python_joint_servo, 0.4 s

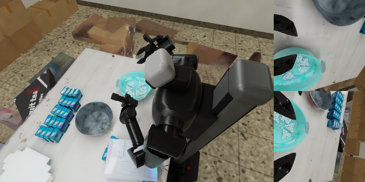R joints 11 -23 -43 -137 24 69 87, 363 -451 330, 70 26 -67, 34 -94 0, 92. L joints -12 8 -46 -105 81 33 59, 363 -155 148, 44 -47 -77, -7 -87 49, 53. Camera 51 429 1182, 19 -55 -81, -94 -33 0
right.servo_j([0.195, -0.410, -0.745, -2.400, 0.416, 1.203, 1.524])
right.gripper.move(0.092)
left.servo_j([-0.208, 0.132, -0.797, -1.827, 1.422, 0.584, 1.035])
left.gripper.move(0.053)

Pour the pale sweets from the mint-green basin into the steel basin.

left.servo_j([-0.290, 0.117, -0.889, -1.750, 1.480, 0.532, 1.030])
